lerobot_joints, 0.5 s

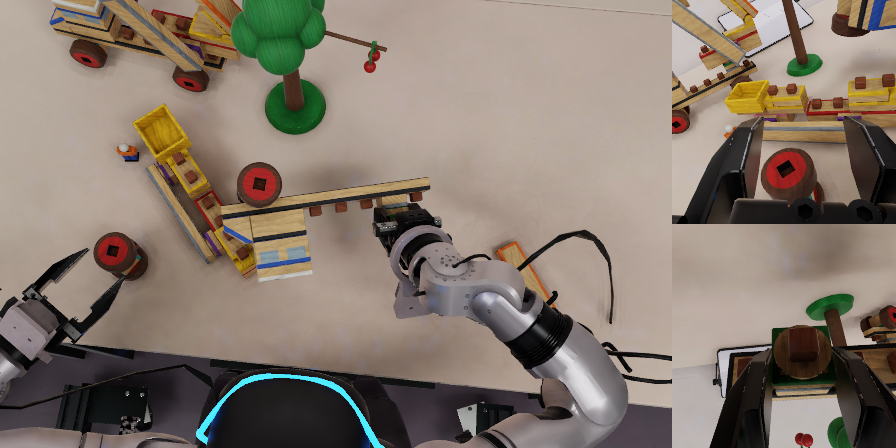R joints -56 -62 33 -25 -56 -39 57, 317 -82 126, 62 29 -73, -26 95 15, 31. L joints 4 112 -72 -2 -79 -89 -20, 208 259 149, 82 -54 -17, -57 -77 -29, 48. Camera 75 -31 917, 27 2 -96, 9 -100 0
{"right_j1.pos": -55.8, "right_j2.pos": -61.7, "right_j3.pos": 32.9, "right_j4.pos": -25.4, "right_j5.pos": -56.1, "right_j6.pos": -39.3, "right_j7.pos": 57.1, "right_grip.pos": 36, "left_j1.pos": 4.4, "left_j2.pos": 112.3, "left_j3.pos": -71.6, "left_j4.pos": -1.6, "left_j5.pos": -79.0, "left_j6.pos": -89.0, "left_j7.pos": -20.1, "left_grip.pos": 56}

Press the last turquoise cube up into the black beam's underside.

{"right_j1.pos": -55.8, "right_j2.pos": -61.7, "right_j3.pos": 32.9, "right_j4.pos": -25.4, "right_j5.pos": -56.1, "right_j6.pos": -39.3, "right_j7.pos": 57.1, "right_grip.pos": 0, "left_j1.pos": 2.2, "left_j2.pos": 96.2, "left_j3.pos": -70.3, "left_j4.pos": 9.9, "left_j5.pos": -102.9, "left_j6.pos": -75.7, "left_j7.pos": -47.5, "left_grip.pos": 57}
